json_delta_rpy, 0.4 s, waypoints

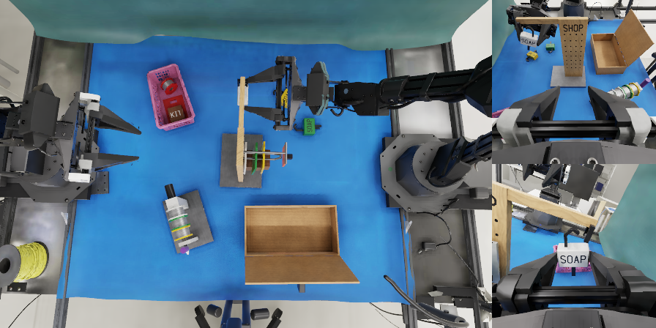R 128 -15 191, -1 100 0, 94 1 34, 43. L 0 196 250, -1 -90 -44, -100 0 0, 42. Camera -132 -15 771, 19 0 -98, 2 -100 1

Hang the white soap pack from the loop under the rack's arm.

{"right": {"position": {"x": 0.9, "y": 0.1, "z": 9.1}, "rotation": {"roll": 0.7, "pitch": -0.1, "yaw": 0.1}, "grip": 0.50}, "left": {"position": {"x": 0.0, "y": 0.1, "z": -0.2}, "rotation": {"roll": 0.1, "pitch": 0.0, "yaw": 0.0}}}
